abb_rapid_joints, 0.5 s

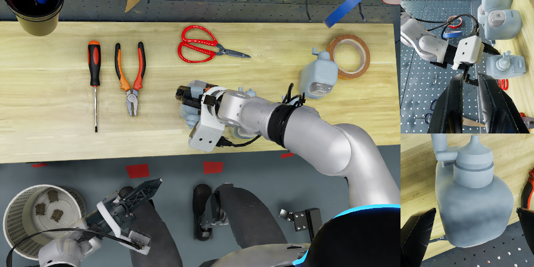R joints -97 -1 129 42 10 -2 23, 299 61 72, 26 23 -94, 19 94 28, 79. L joints 13 51 -17 15 91 -33 70, 131 147 143, 59 -80 0, 0 0 -100, 14. Camera 148 202 876, 10 -18 -98, 0 -98 18
T_ROB_R: MoveAbsJ [-96.5,-0.8,129.3,41.9,9.8,-1.6,23.2], vmax, fine, tool0;
T_ROB_R: g_MoveTo 79.4;
T_ROB_L: MoveAbsJ [12.7,51.5,-16.6,15.4,90.9,-32.7,70.0], vmax, fine, tool0;
T_ROB_L: g_MoveTo 14.2;

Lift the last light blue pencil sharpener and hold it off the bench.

T_ROB_R: MoveAbsJ [-96.2,-0.5,129.7,41.7,10.0,-1.3,23.3], vmax, fine, tool0;
T_ROB_R: g_MoveTo 80.5;
T_ROB_L: g_MoveTo 15.2;
